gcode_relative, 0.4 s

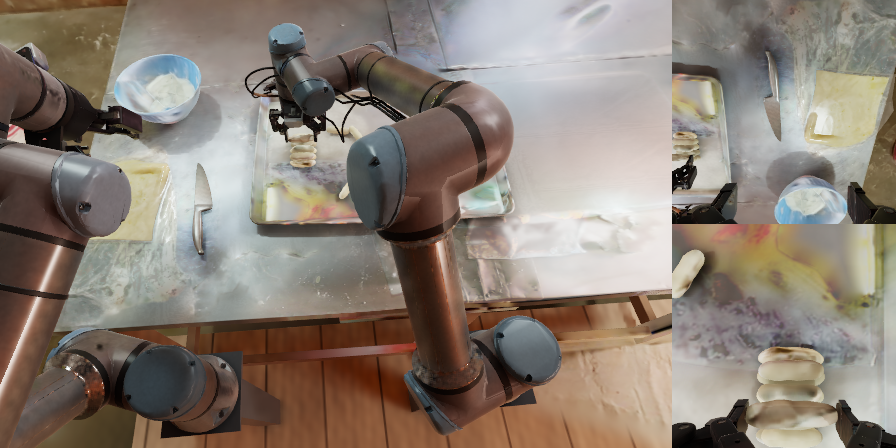R 615 66 74, 0 -1 -100, 8 100 -1, 72. L 373 371 405, 46 2 -89, 1 100 3, 87. Camera -108 19 927, 47 -3 -88, -8 -100 -1

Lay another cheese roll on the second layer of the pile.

T1 G91 G1 X-3.6 Y0.3 Z-16.3 A0.3 B-0.1 C-0.8 S33.3
T2 G91 G1 X0.0 Y0.0 Z0.0 A0.0 B0.0 C0.0 S87.5
